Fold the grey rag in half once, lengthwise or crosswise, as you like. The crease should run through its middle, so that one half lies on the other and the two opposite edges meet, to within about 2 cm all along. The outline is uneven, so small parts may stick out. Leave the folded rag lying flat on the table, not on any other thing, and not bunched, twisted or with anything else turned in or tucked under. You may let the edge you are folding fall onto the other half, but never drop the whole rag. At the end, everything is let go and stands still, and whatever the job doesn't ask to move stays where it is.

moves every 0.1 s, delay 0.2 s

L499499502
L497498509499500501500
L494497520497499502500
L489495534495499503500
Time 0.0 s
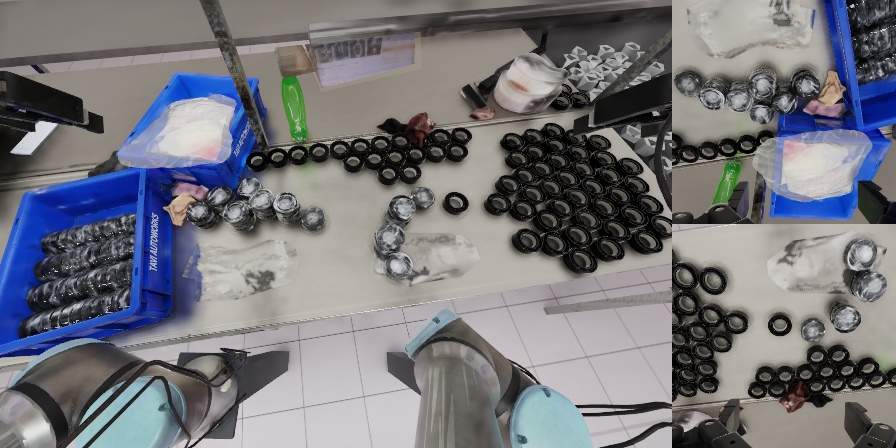C564 R588557314498588548400497501087 L405555315500586550400499503087

L482495548493498504500
L473498563491497505500
L463504578489497505500
L450513590488497505500
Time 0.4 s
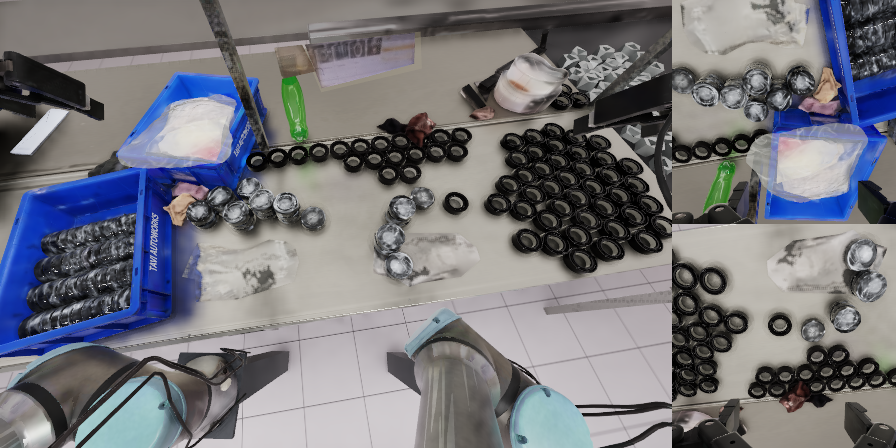C564 R588557314498588548400497501087 L403554322498588547400497502087

L436524601486497504500
L421538607486496503500
L434534584489497502500
L421547584488497501500
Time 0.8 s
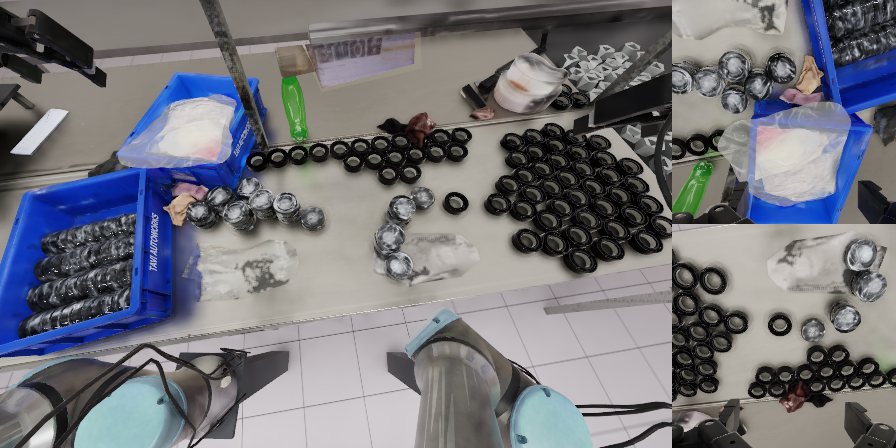C564 R588557314498588548400497501087 L393556342493592538400493500087

L407561582488497500500
L423552564490498500500
L407567565489497499500
L394582561489497498500
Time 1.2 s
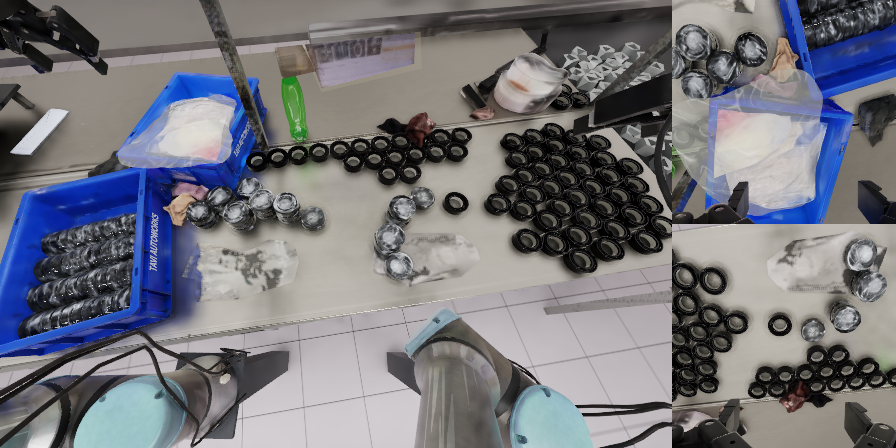C564 R588557314498588548400497501087 L374566363491596528400491498087

L413568546491498498500
L399583543491498497500
L425563528493498498500
L411577525493498497500
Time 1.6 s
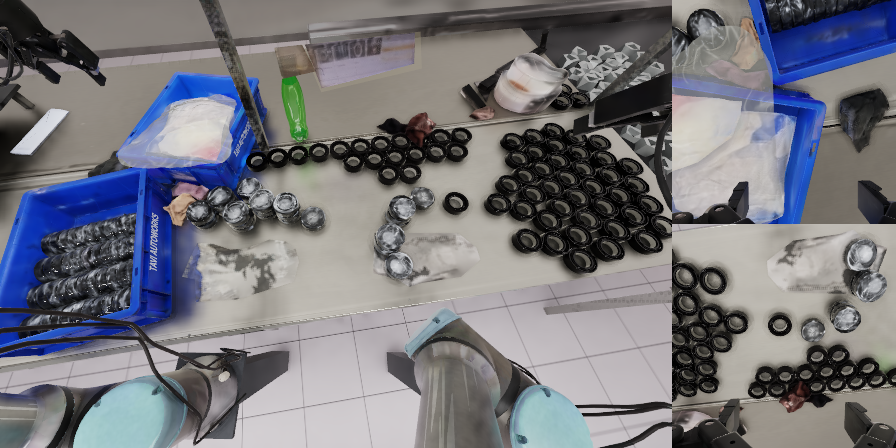C564 R588557314498588548400497501087 L352583377491598519400492497087

L402590520492498496500
L419574514494498497500
L413583509493498496500
L415585502494498496500
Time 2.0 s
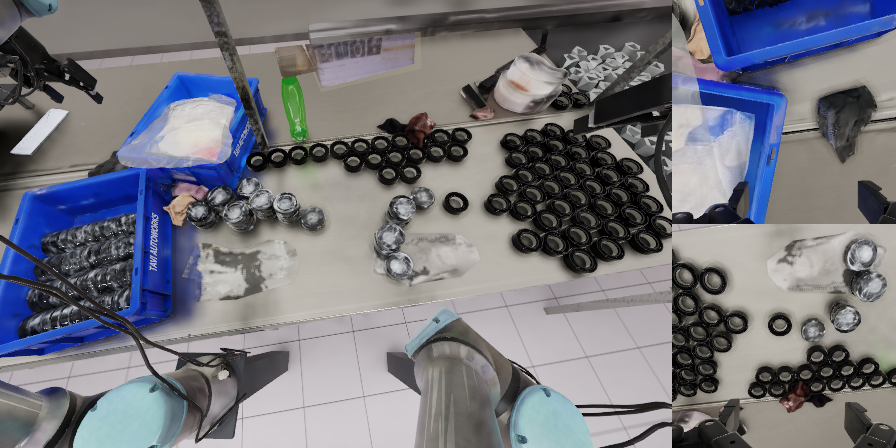C564 R588557314498588548400497501087 L332601384493599513400494495087

L417585498494498496500
L426578494495498496500
L443561494496499497500
L462541495498499498500
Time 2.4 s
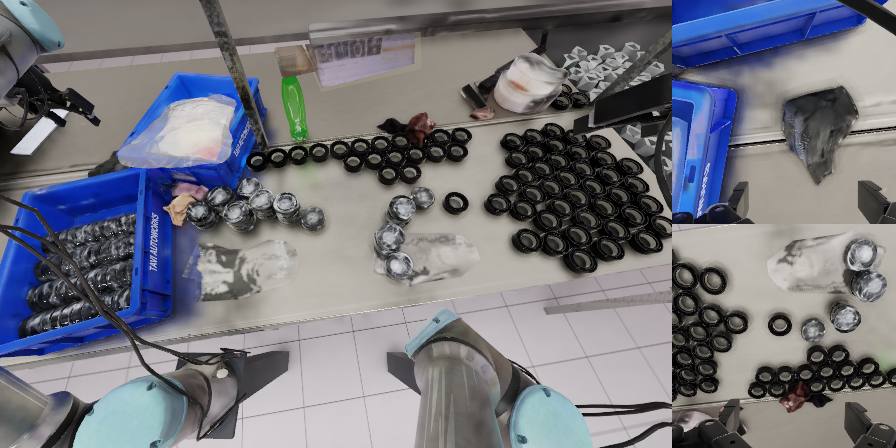C564 R588557314498588548400497501087 L311620385496600508400497494087

L478525497
L488513498
L494507499
L497504500
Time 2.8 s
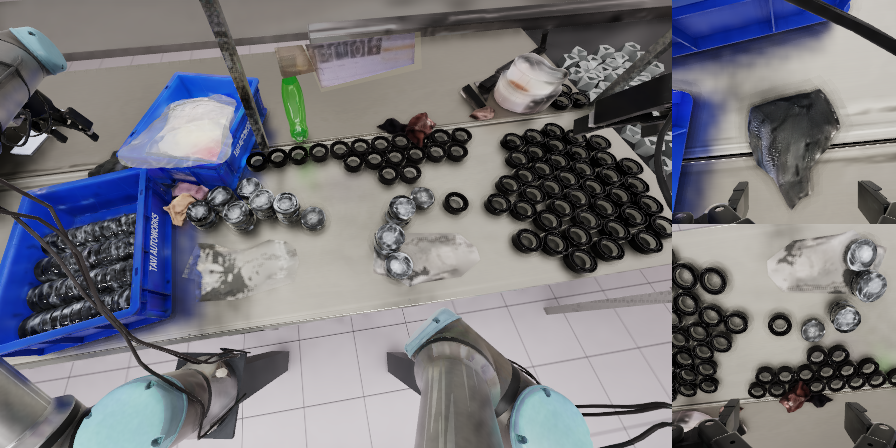C564 R588557314498588548400497501087 L301632384498600505400499493087

L498502500
hold
hold
hold
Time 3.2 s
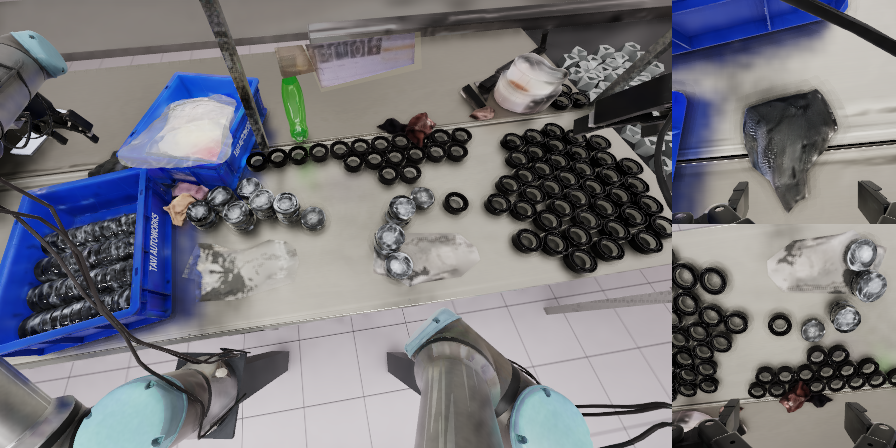C564 R588557314498588548400497501087 L300633384499600505400499493087

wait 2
L499504499499502500500
L494515497498508500500
L487529495497516500500
L480544491496524500500
L476553489496529500500
L475555488496530500500
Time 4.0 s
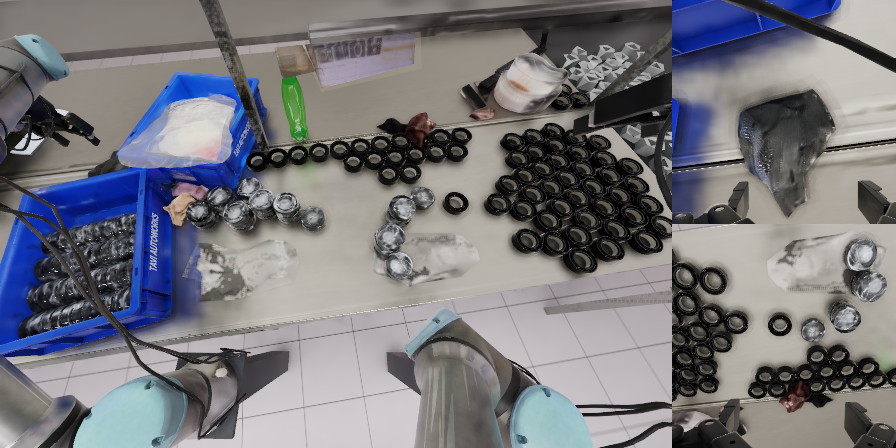C564 R588557314498588548400497501087 L298636384499600504400499499087

L479546490496525500500
L485533493497518500500
L491520495498511500500
L495510497499506500500
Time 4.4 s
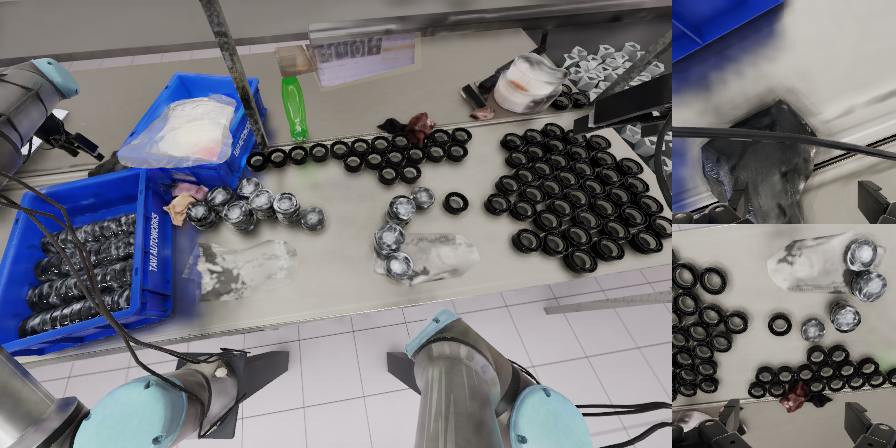C564 R588557314498588548400497501087 L293648381500600501402499522087

L498505498
L499502499
hold
hold
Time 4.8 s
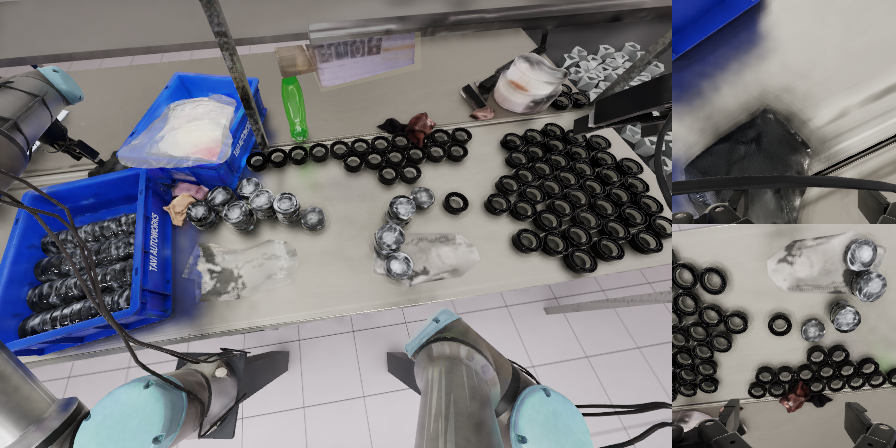C564 R588557314498588548400497501087 L291652380500600500404500529087

hold
L500502500500499500460
L500503500500499500460
L500503500500499500460
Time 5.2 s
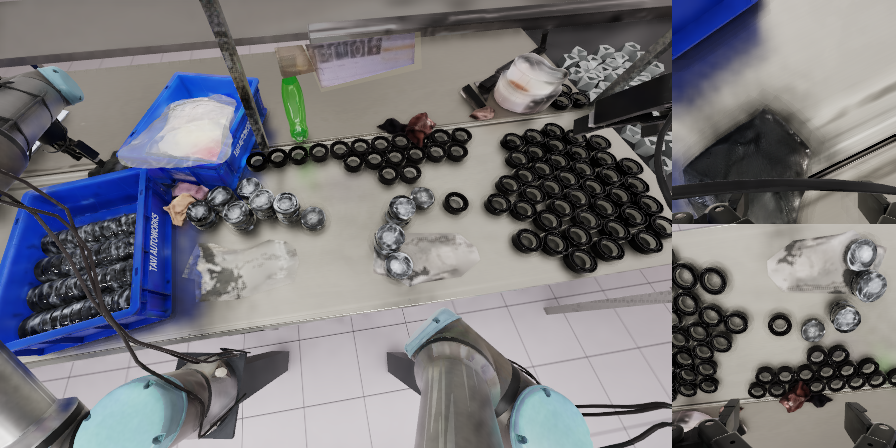C564 R588557314498588548400497501087 L291652380500600500404500529087

L500504500
L501504500500500500460
L501504500500500500473
L501504500500500500487
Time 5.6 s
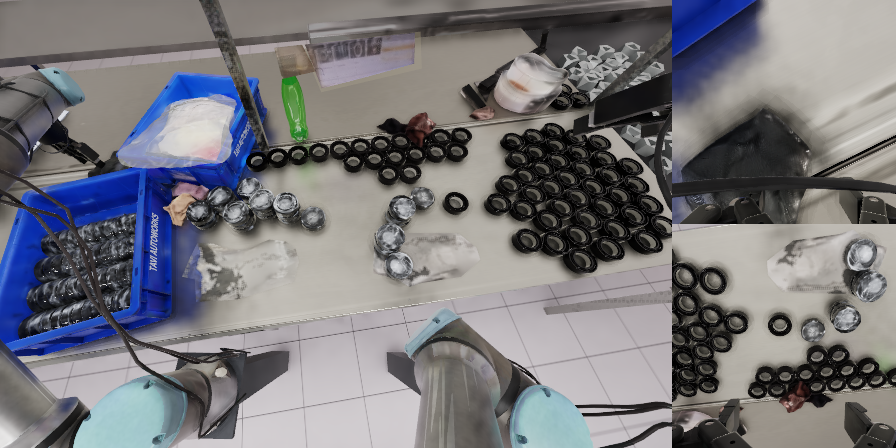C564 R588557314498588548400497501087 L291653380499600500404499529056

L501504500500500500489
L501504500500500500495
L501505500
L501505500
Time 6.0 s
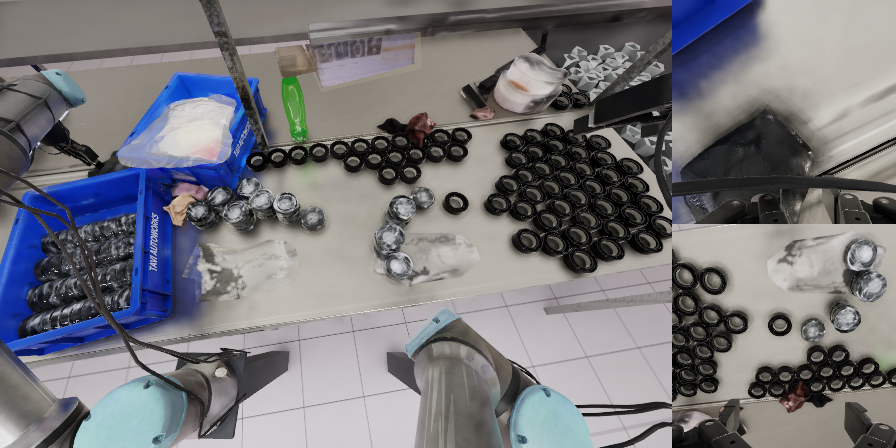C564 R588557314498588548400497501087 L291654380499600500404499529036

L500504500
L500503500
L501504500
L501504500
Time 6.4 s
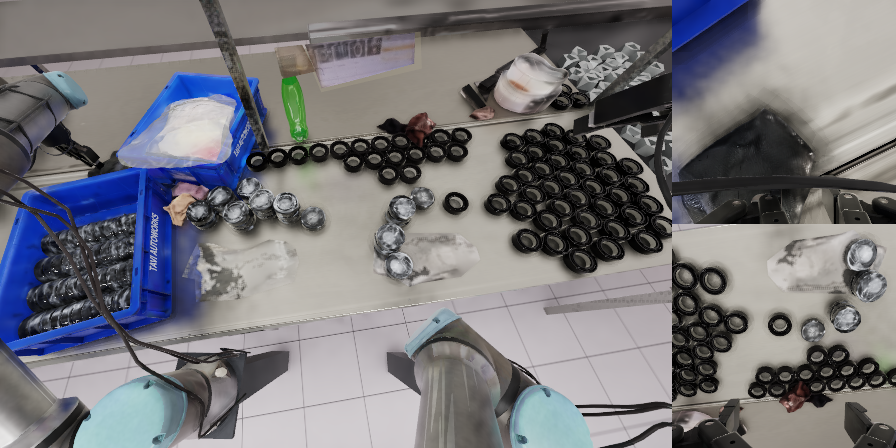C564 R588557314498588548400497501087 L291655380499600500404499529036

L500500500
hold
hold
L500498500
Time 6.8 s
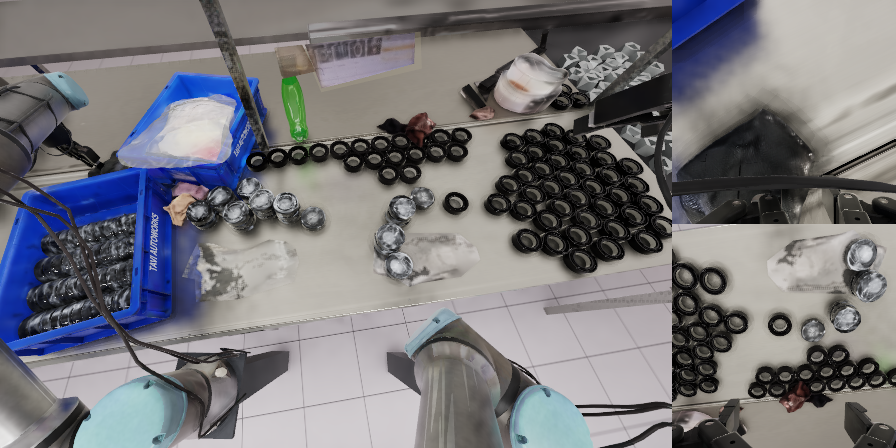C564 R588557314498588548400497501087 L291655380499600500404499529036

L500498500
L500498500
L500498501500500500464
L500499501500500500464
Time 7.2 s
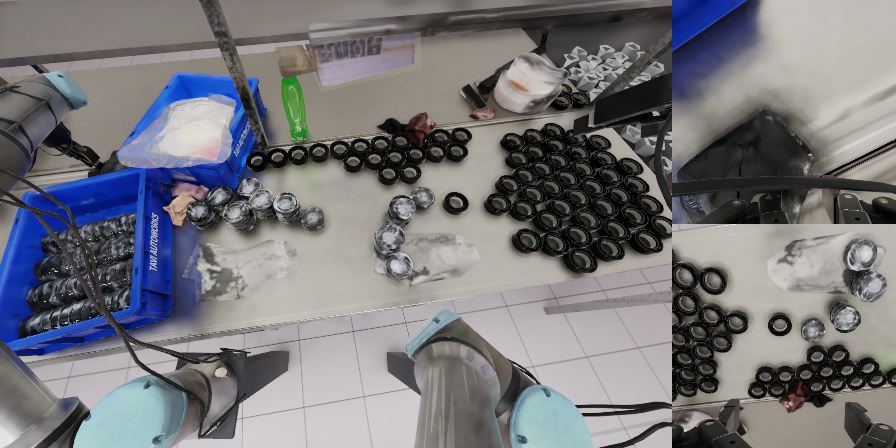C564 R588557314498588548400497501087 L291655380499600500404499529036

L500499501500500500464
hold
L500500500500500500474
L500501500500500500488
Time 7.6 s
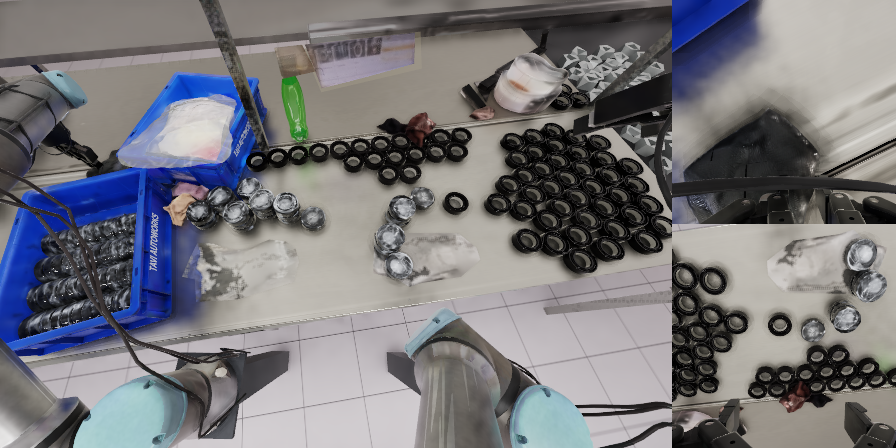C564 R588557314498588548400497501087 L291654380499600500404500529019

L500500500500500500492
L500500500500500500491
L500500500500500500491
L500490498
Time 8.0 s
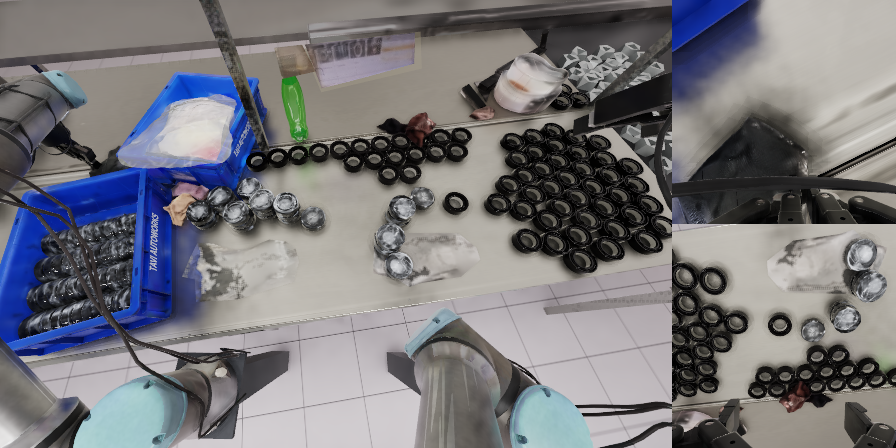C564 R588557314498588548400497501087 L291654380499600500404500529009

L500479497
L499461492
L497443488
L495435475
L493432464
L493445464
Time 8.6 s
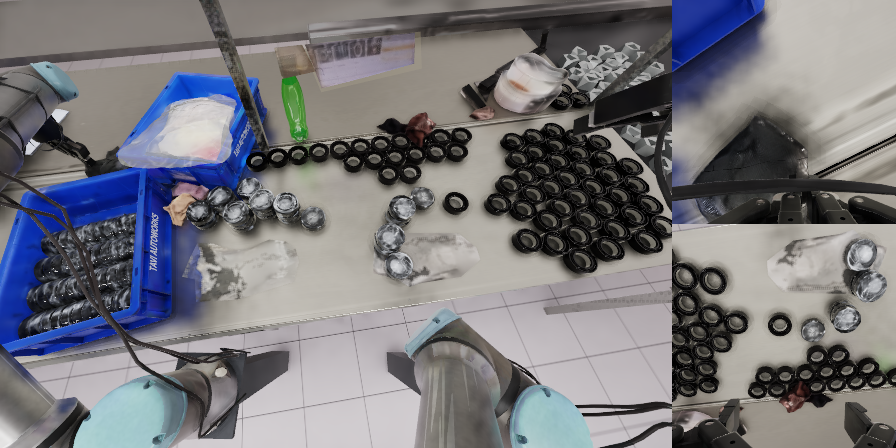C564 R588557314498588548400497501087 L291648379500600499404500529009

L494460468
L496474475
L497483481
L498488484
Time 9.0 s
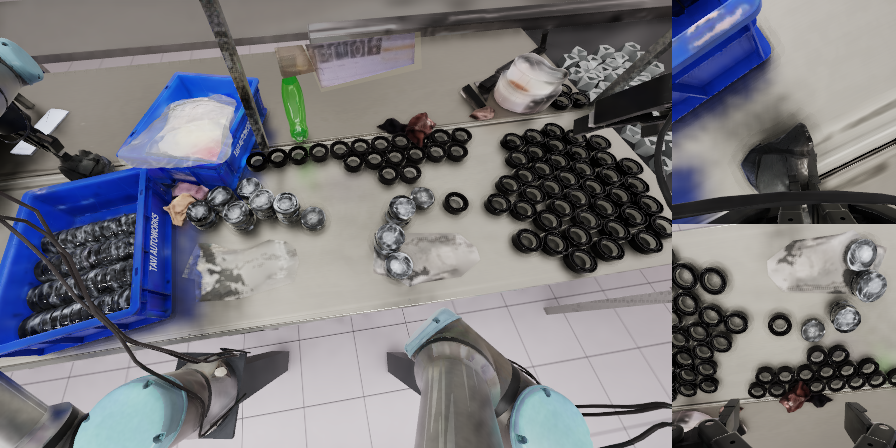C564 R588557314498588548400497501087 L289634371500600500404500529009

L498490487
L498492488
L498493490
L498494491
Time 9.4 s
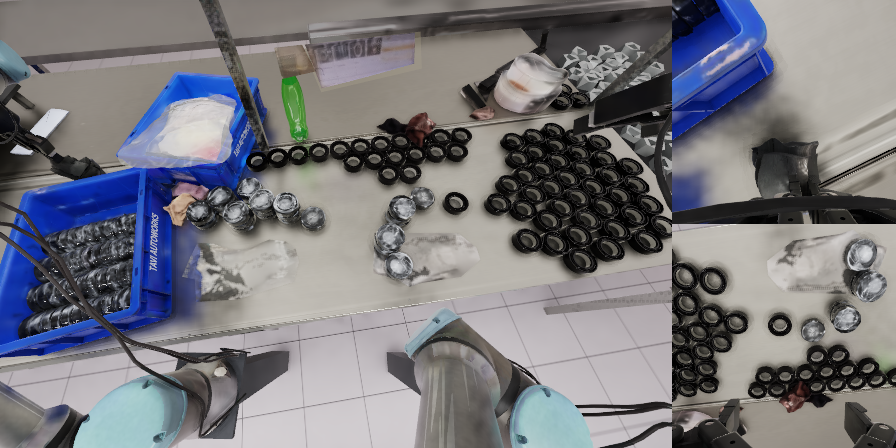C564 R588557314498588548400497501087 L288631367500600500404500529009

L499494492
L499494492
L499494493
L499495494
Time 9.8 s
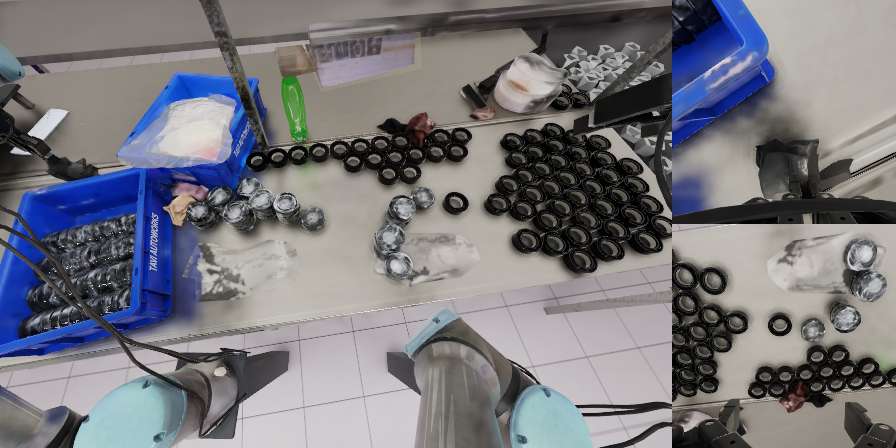C564 R588557314498588548400497501087 L288630365500600500404500529009

L499495494
L499495495
L499496495
L499496495
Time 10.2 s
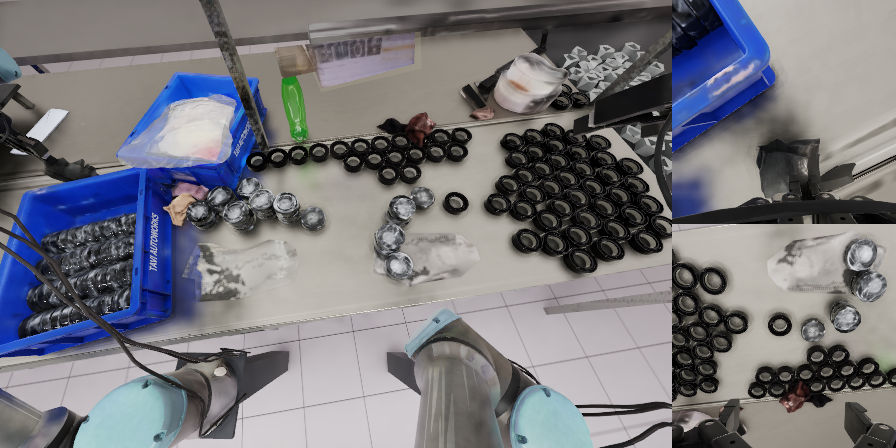C564 R588557314498588548400497501087 L288630364500600500404500529009

L499496495
L499496495
L499496496
L499496496
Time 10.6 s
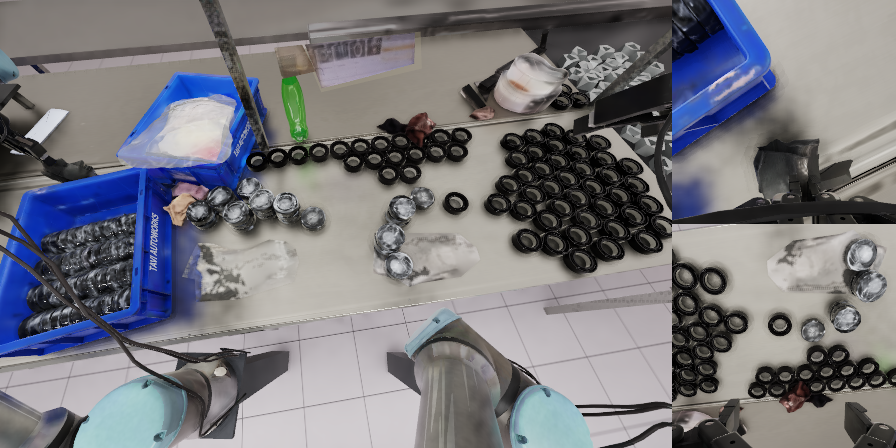C564 R588557314498588548400497501087 L288629363500600500404500529009

L499495496
L499495495
L499496496
L500496496
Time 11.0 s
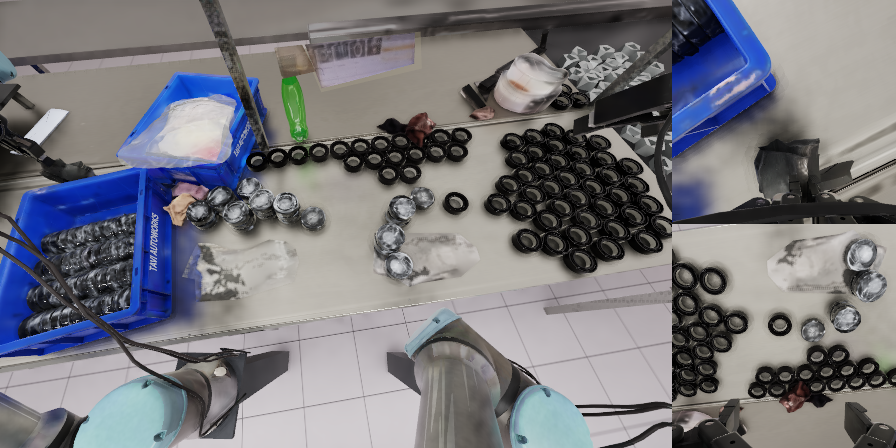C564 R588557314498588548400497501087 L287629362500600500404500529009

L500497497
L500497498
L500498499
L500498499
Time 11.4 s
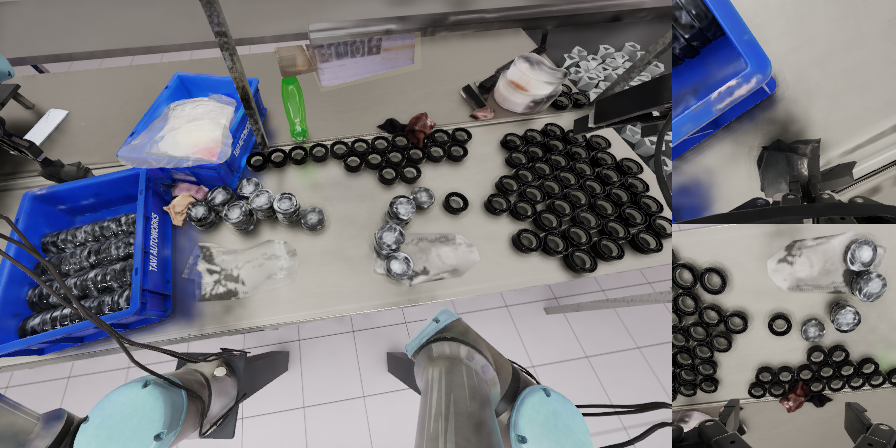C564 R588557314498588548400497501087 L287629361500600500404500529009

L500498499
hold
hold
hold
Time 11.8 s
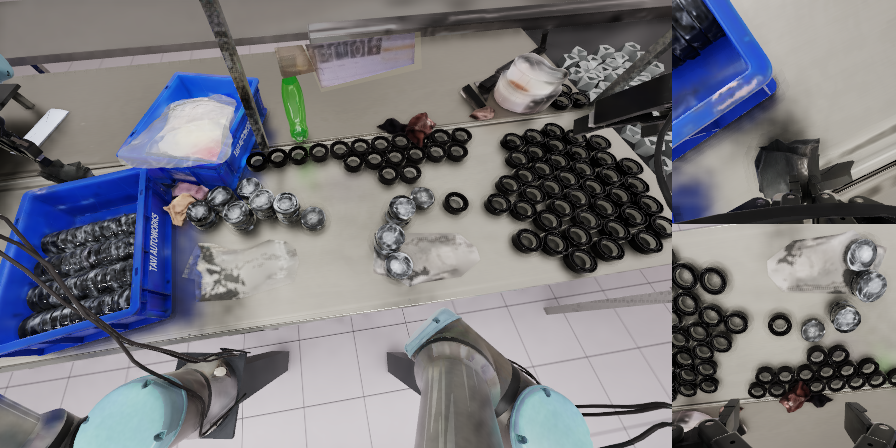C564 R588557314498588548400497501087 L287628361500600500404500529009

hold
hold
hold
L501514517
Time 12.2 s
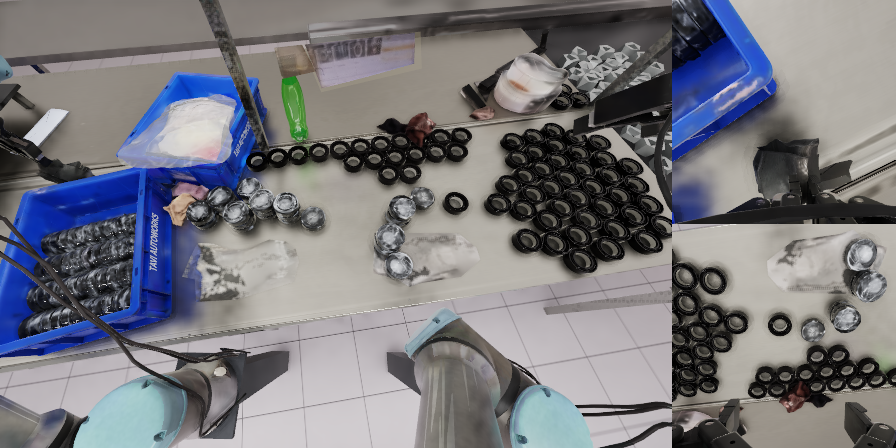C564 R588557314498588548400497501087 L287628361499600500404500529009

L506544551
L514577584
L514572577
L517572573
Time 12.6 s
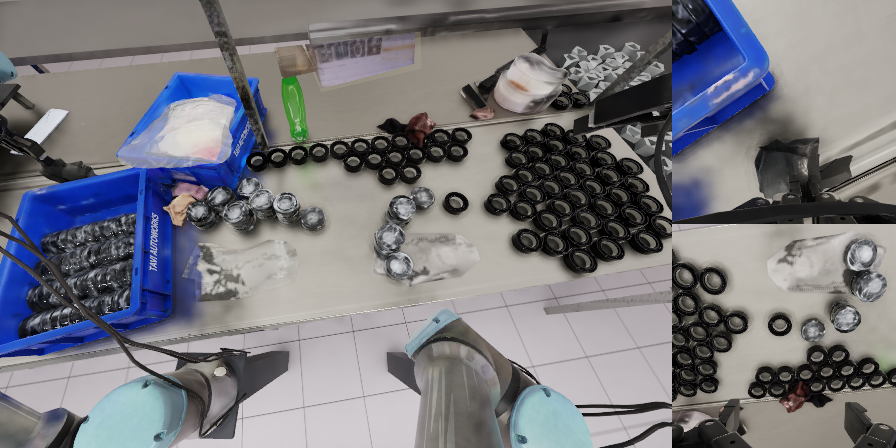C564 R588557314498588548400497501087 L287631365499600500404499529009

L513551550
L509534532
L506520518
L504511510
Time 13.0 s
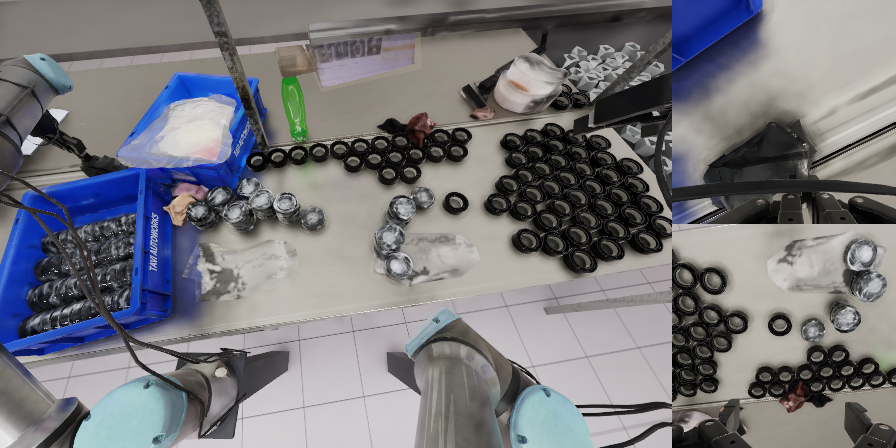C564 R588557314498588548400497501087 L291647382499600500404499529009

L502506505
L501503503
L501501501
hold
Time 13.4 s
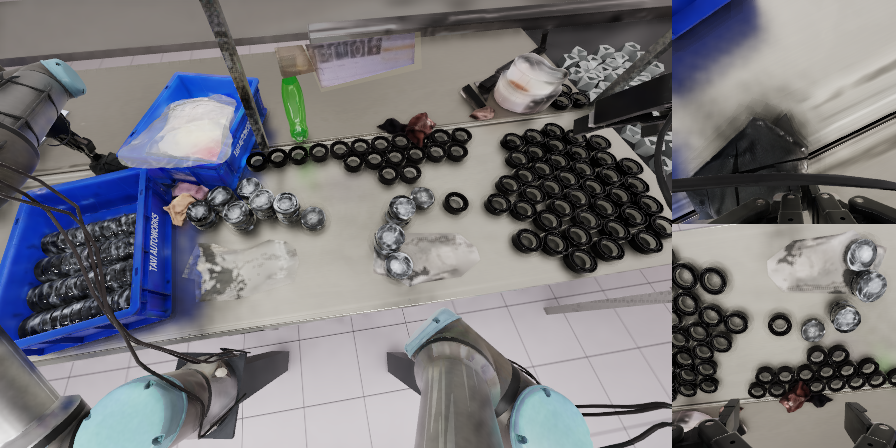C564 R588557314498588548400497501087 L292651386499600500404499529009

hold
L500499498
L500499498
L500499498
L499498498
L499498499
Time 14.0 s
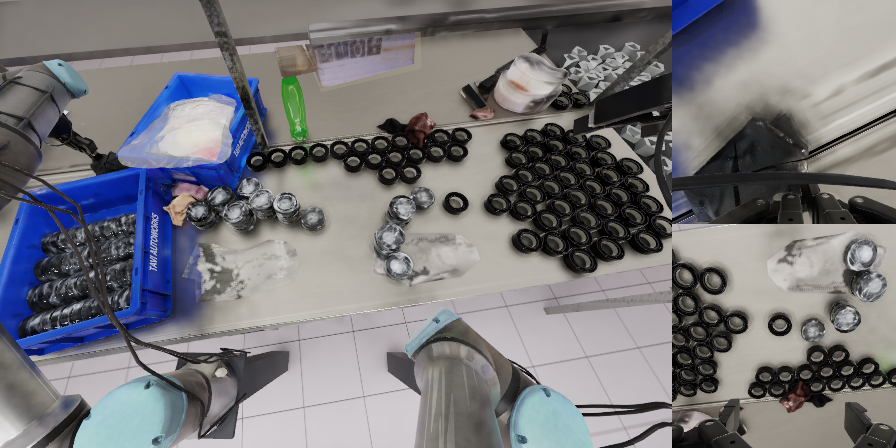C564 R588557314498588548400497501087 L292651386500600500404500529009

L499498500
hold
hold
hold
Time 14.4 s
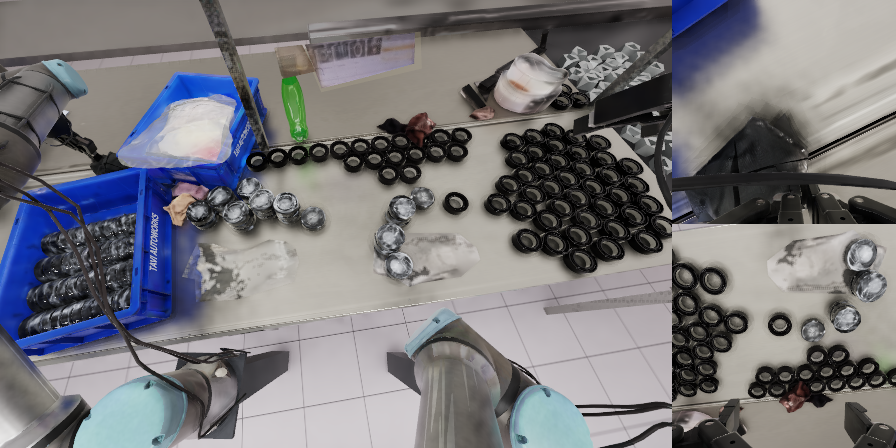C564 R588557314498588548400497501087 L292651386500600500404500529009

hold
L500499500500500500540
L500498500500500500540
L500492500500500500540
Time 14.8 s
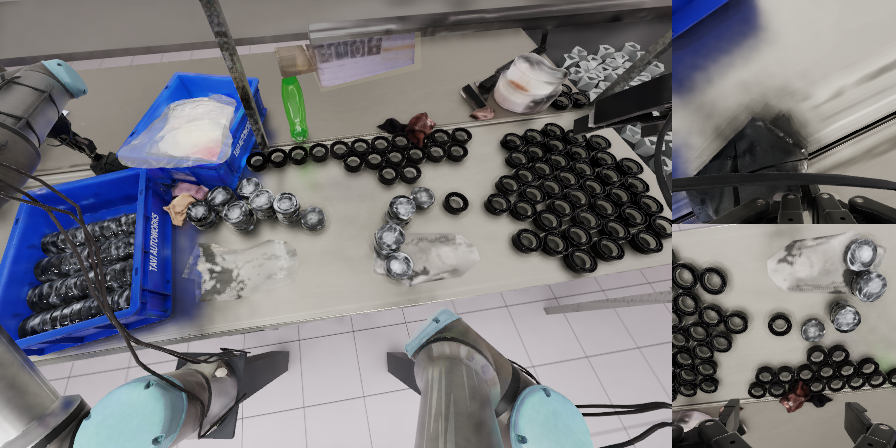C564 R588557314498588548400497501087 L292651386500600500404500529009

L500486500500500500540
L500471500500500500540
L500457501500500500540
L500444501500500500540
